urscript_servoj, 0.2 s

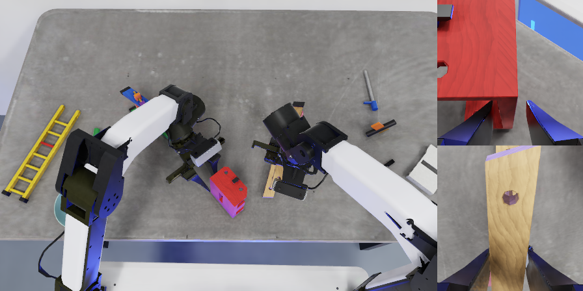R joints 35 93 72 -53 10 -130, 312 -134 115, 29 -1 -96, 29 95 8, 26. L joints -28 126 96 -79 40 118, 259 39 67, -54 -46 -71, -65 76 1, 25. Camera 13 15 839, 41 1 -91, 2 -100 0
servoj([0.6045, 1.6225, 1.2604, -0.9265, 0.1763, -2.2683]) # right
rq_move(180) # right
servoj([-0.4961, 2.1918, 1.6830, -1.3719, 0.7062, 2.0612]) # left
rq_move(182) # left

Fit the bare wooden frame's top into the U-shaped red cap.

rq_move(255) # right
servoj([-0.5088, 2.1903, 1.6704, -1.3467, 0.7112, 2.0492]) # left
rq_move(179) # left
